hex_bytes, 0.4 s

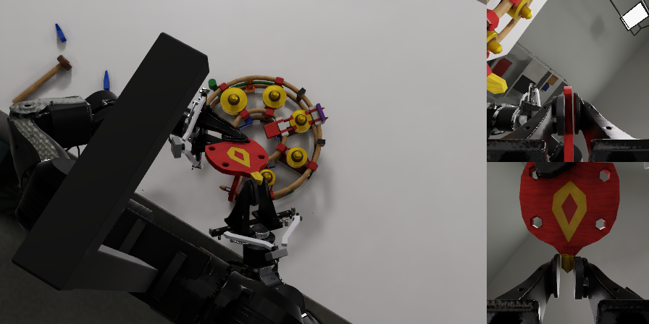R 22 942 166, 5 -63 78, -87 -40 -27, 16. L -6 1004 251, 92 -17 -34, 12 -73 67, 10. Camera 1193, 0 98 21, 100 0 0

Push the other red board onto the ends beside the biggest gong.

8047FE7F98038117FE8DD7F980980B7EF7FC810FFF
